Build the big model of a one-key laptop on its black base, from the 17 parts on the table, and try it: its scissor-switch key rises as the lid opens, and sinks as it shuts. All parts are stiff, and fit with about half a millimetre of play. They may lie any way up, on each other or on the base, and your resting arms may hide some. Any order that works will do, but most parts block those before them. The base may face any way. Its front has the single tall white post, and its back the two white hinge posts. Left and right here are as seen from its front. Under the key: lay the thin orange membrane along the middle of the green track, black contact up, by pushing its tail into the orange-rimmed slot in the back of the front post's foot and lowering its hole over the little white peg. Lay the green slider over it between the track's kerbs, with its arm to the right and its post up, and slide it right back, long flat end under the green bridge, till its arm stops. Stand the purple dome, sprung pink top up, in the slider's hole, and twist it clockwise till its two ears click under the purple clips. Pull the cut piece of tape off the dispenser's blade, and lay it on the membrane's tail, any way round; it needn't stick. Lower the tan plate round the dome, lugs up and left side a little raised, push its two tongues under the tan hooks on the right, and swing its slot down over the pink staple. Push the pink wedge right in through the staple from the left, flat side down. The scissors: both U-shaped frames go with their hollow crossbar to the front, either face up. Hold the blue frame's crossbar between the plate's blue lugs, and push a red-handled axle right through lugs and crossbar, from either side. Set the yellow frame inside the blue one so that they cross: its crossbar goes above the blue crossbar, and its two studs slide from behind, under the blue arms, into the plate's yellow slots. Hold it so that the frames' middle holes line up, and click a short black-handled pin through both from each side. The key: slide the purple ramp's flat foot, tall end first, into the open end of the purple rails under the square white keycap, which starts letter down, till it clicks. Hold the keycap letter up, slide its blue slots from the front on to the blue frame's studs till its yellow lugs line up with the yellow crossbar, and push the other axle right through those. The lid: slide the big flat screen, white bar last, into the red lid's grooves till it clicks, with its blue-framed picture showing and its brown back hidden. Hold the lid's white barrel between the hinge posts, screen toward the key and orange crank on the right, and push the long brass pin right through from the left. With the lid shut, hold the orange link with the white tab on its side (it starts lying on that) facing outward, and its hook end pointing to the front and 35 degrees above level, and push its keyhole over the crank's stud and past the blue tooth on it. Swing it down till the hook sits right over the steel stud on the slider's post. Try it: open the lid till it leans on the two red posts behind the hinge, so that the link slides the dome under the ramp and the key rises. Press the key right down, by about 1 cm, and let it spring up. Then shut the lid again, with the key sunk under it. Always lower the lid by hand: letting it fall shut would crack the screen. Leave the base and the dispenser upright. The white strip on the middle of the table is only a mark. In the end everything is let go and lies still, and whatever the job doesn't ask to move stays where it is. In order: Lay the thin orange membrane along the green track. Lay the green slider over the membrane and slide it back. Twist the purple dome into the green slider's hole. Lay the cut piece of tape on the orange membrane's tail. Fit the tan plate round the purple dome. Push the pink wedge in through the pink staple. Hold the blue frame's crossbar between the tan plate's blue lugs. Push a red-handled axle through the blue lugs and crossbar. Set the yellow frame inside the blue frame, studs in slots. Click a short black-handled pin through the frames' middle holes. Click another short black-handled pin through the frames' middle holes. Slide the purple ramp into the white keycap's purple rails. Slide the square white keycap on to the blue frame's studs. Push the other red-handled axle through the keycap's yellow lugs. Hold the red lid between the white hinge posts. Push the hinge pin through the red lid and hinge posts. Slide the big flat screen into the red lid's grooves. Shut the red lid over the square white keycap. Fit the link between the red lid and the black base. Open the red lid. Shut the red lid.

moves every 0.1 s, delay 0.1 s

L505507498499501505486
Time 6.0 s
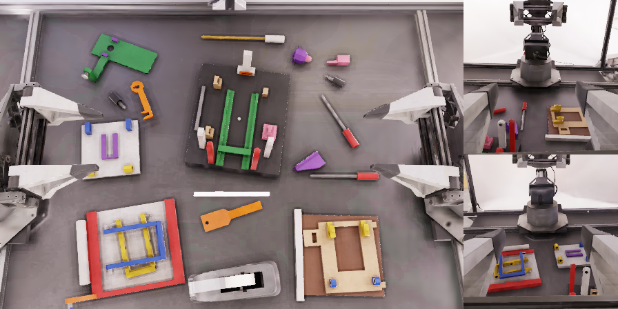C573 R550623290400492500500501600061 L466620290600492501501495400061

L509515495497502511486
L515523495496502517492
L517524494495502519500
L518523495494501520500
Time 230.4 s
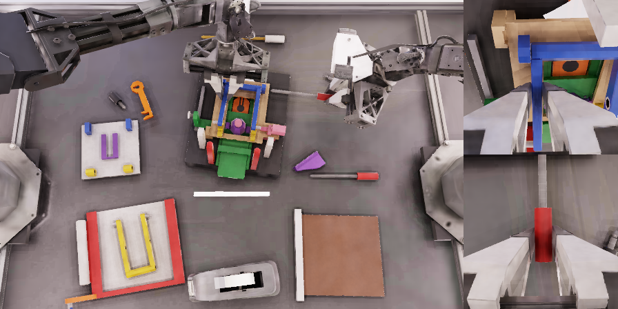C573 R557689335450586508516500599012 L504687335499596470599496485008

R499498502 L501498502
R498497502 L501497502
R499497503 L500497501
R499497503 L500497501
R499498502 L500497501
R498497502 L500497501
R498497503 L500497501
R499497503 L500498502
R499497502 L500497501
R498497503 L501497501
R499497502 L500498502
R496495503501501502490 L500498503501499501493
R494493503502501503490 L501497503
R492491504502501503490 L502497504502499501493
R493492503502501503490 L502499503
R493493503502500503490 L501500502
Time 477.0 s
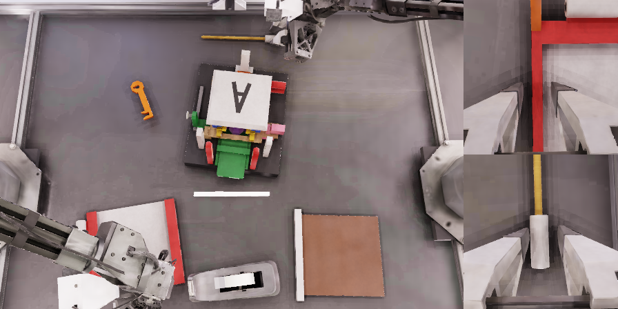C573 R532698376451585518507483598023 L457698245458590493484500599021

R494510498 L489509499
R494509498 L489508499
R496508499 L491506499
R496506497 L492504499
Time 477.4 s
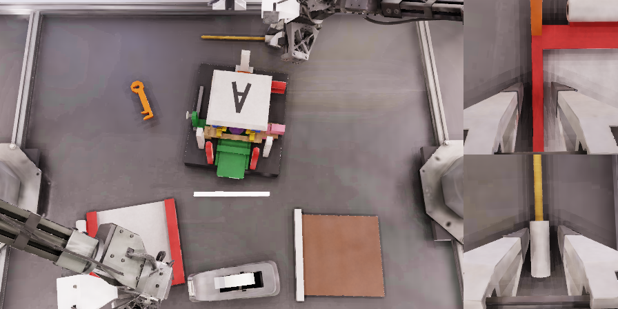C573 R531699376451585518507483598023 L456700245458590493484500599021

R500504498 L495502500500501501500
R503504497500499499500 L498501500500500500500
R503504497 L497501500
R502503497 L496501499
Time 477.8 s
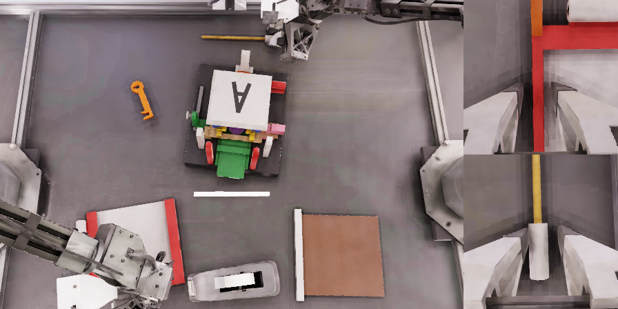C573 R531699377451585519507482598023 L456700245458590493484500599021

R503504497 L496501500
R503504496 L496501500
R503504496 L496501499
R503504496 L496501500
R503504496 L496501500
R503504496 L496501500
R502504496 L496501500
R503504497 L496501500
R502504496 L496501500
R502503497 L496501500
R503504496 L496501500
R503504496 L496501500
R503504496 L497500499
R503504496 L496501500
R502504496 L496501500
R502504496 L496503500
R503504497 L496505500
R502504496 L496504500
R502504496 L497504500
R503504496 L497504500
R503504496 L497504500
R503504496 L496504500
R503504496 L496504500
R502504496 L497504500
R503504496 L497504499
R502503497 L496504500
R503504497 L496504500
R502504496 L497504499
R503504496 L496504500
R502504496 L496504500
R503504496 L497504500
R502504496 L496504500
R503504496 L496504500
R503504497 L496504500
R503504496 L497504500
R503504496499499499483 L497504500500500501479
R503503497499499499483 L496504500500500501479
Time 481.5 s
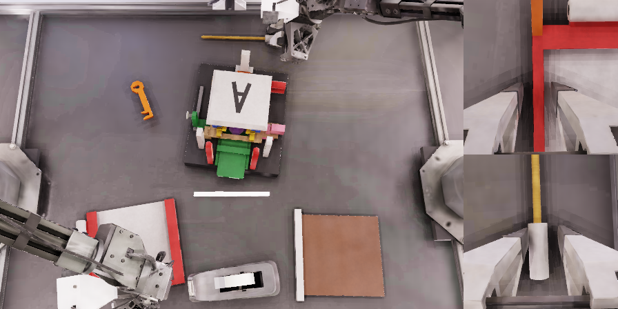C573 R531699377451585519507482598015 L456700245458590493484500599010

R502504496499499499491 L495504499500500501490
R502503496499499499492 L495504499500500501493
R502504496499499499492 L496504498500500501493
R502504496 L496504499500500501493
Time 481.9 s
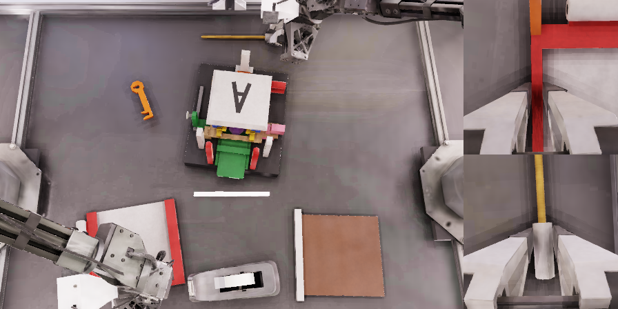C573 R531699377451585519507482598015 L456700245458590493484500599008

R503504496 L496504499
R502504496 L496504499
R503504496 L496504499
R502504496 L496504500
R503504497 L496504499
R503504497 L496504499
R503504496 L495504499
R503504497 L495504500
R503505496 L495505500
R502504496 L495504499
R503504496 L496503499
R503503497 L496504499
R502505496 L495504499
R503503497 L495504499
R502503496 L496504499
R502498494 L494498499
R503493491499499498490 L492493499
R502486490 L496485499501501500493
R500482490 L500478499501501498493
R500483491 L500478499
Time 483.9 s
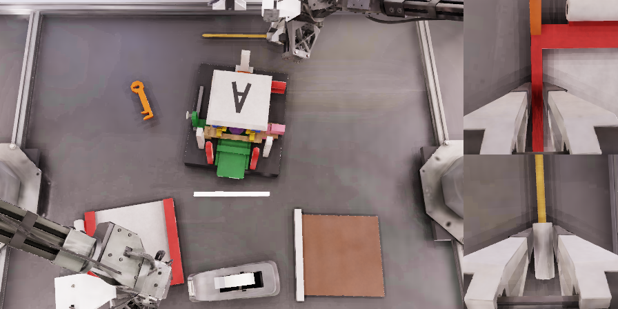C573 R531695376452586519507483598015 L455697245457590493484500599008

R500484492 L501479498
R500490494 L500486498
R499495495 L500491498
R499498497 L499496498500500500493
